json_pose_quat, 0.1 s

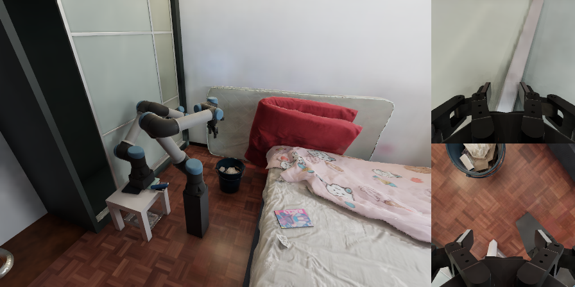R 322 -256 750, -3 0 -100, -67 -74 2, 85. L 804 525 581, 11 82 -56, -94 -9 -32, 40. Camera -994 -804 1485, 81 32 -49, 37 -93 0
{"right": {"position": [0.322, -0.256, 0.750], "rotation": [0.006, 0.934, -0.358, -0.012], "gripper": 0.085}, "left": {"position": [0.804, 0.525, 0.581], "rotation": [0.406, -0.702, 0.538, 0.230], "gripper": 0.040}}

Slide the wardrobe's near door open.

{"left": {"position": [0.870, 0.527, 0.579], "rotation": [0.406, -0.703, 0.538, 0.229]}}
